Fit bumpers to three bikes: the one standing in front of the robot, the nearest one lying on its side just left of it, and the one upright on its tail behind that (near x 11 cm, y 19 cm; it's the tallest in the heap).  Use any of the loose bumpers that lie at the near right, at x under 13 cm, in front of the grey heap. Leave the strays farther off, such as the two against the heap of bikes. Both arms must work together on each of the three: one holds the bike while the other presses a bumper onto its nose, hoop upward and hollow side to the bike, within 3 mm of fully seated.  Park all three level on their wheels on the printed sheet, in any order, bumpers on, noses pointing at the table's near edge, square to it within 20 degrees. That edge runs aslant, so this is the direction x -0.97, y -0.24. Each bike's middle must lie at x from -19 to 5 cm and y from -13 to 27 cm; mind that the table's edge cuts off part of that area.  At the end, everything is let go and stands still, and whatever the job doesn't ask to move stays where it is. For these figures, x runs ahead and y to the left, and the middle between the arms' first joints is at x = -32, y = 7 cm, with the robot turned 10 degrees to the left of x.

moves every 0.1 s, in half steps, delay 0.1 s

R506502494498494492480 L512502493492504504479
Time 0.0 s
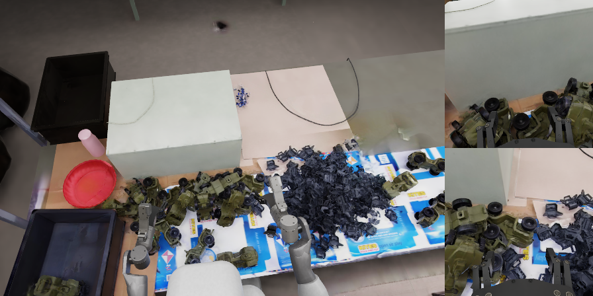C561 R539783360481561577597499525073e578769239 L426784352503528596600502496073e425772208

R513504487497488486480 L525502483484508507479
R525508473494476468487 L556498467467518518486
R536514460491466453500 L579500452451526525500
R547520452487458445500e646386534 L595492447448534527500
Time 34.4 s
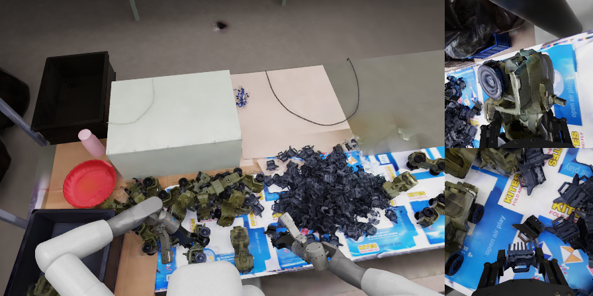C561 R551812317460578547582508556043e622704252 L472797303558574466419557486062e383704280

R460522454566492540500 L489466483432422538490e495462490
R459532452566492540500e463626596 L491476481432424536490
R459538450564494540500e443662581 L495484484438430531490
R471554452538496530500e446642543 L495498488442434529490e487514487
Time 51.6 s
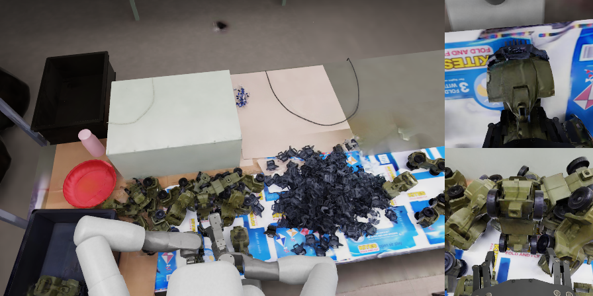C561 R480800332471556578595505531072e580759277 L466822298499600499401499486042e401708295

L502406506500496496500
L498412506496492492500
Re499512478 L487432511487478485500
Re500516472 L483448517479466479500
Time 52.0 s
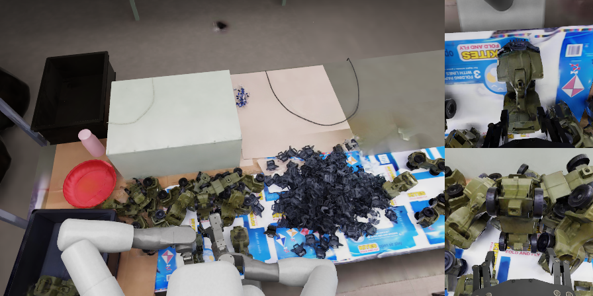C561 R480800332471556578595506531072e580761275 L466805298504600494402503481042e394700290

R502504496 L477462523473456475500
L475466525471454472500
L473470525471452472500
Re497510478 L473472525471452472500
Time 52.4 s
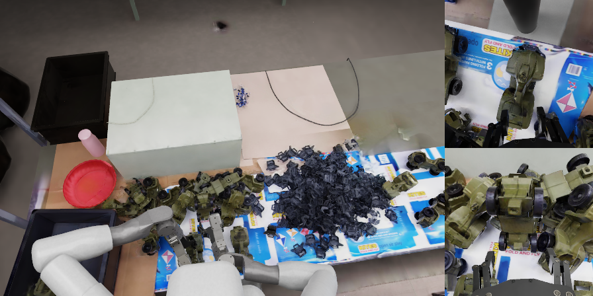C561 R480801332472556578595506531072e579763272 L462797300525594479413513452042e382700278

Re497514474 L471472522469452472500
L469472522469452472500
L469474522469452472500
L469474520469452472500
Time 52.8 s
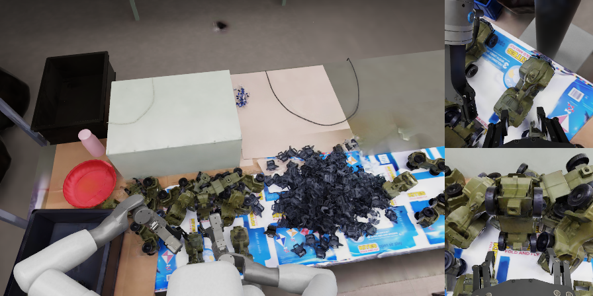C561 R480801332472556578595505531072e579764268 L457790304552581472438514423042e375702267

Re495510478 L469474520469454474500
Re495512474 L469474520467454474500
L475482517475462479500
L479490511483472485500
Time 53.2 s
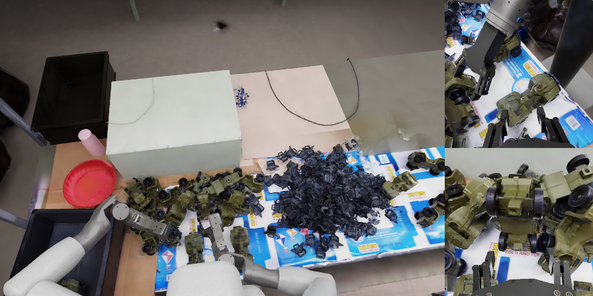C561 R480801332472556578595505531072e579765266 L452784309575562477468504405042e371705260

L490494503490486491500
Re497506488 L494500500
Re497506488
hold
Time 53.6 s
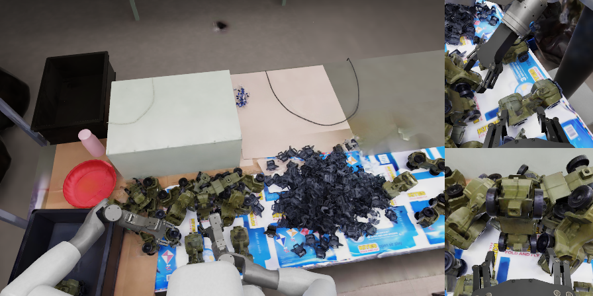C561 R480801332472556578595505531072e578766265 L451783310580557481477501403042e370706257

hold
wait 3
R495504510
R491508520
R486518539
